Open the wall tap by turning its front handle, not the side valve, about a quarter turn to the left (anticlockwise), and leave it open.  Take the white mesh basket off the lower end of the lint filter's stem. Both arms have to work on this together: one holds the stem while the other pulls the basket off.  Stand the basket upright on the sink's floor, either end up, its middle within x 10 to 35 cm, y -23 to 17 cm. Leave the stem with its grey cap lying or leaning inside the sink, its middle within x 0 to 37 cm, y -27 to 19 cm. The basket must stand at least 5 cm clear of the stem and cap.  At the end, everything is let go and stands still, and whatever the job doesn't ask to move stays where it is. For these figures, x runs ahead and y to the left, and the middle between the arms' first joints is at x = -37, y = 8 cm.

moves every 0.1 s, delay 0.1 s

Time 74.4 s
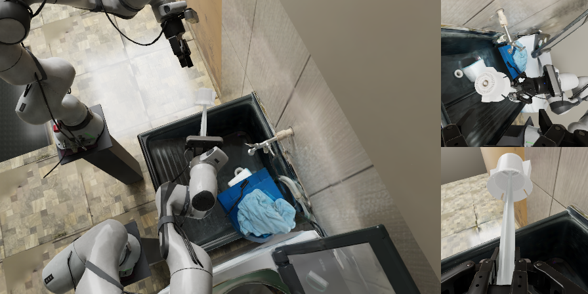C573 R483771349495558582599510499024e462696196 L472733396535547419486417446088e358651389

R514474498509492493490 L510499500497504499500
R514476497508493493490 L508499500497503499500
R515479497506494493490 L508498499497503498500
R515481496505495494490 L507498499496503498500
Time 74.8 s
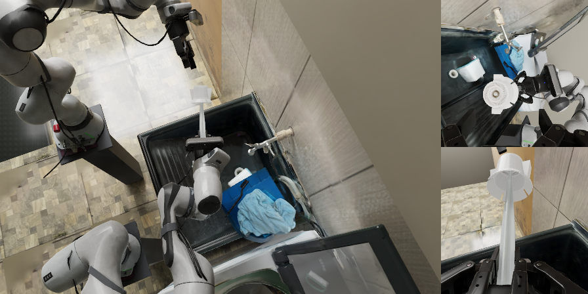C573 R482767350490552585599506508024e462709189 L475734395533545417485415449088e367652386

R515482495504496494490 L505497500497502498500
R515483495504497495490 L503497502
R515485494503498496490 L502496503
R514487494502499496490 L501495502
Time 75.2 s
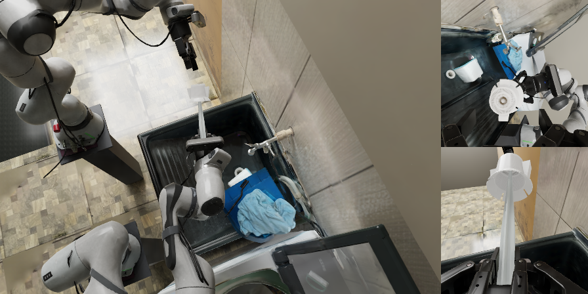C573 R483765350488549587599504512024e462716186 L476735395532543416484415450088e371653384

R514489493501499496490 L500494502
R514490493500500496490 L500496502
R515490493500500497490 L500498501
R513492494
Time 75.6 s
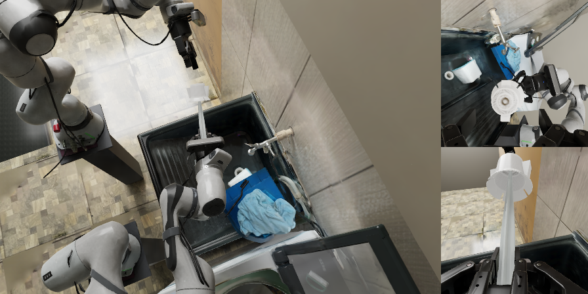C573 R483764350488547587599502513024e462718185 L476734395532542415483414451088e372653384

R509495495
R503498498
hold
R498501501
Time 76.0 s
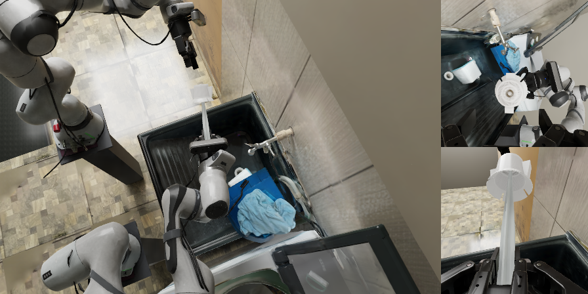C573 R487762348489548587599500513024e460717184 L476734395532542415482414452088e372653384

R498501502
R498500502
R498500502
R498500502
R499500501
R499500501
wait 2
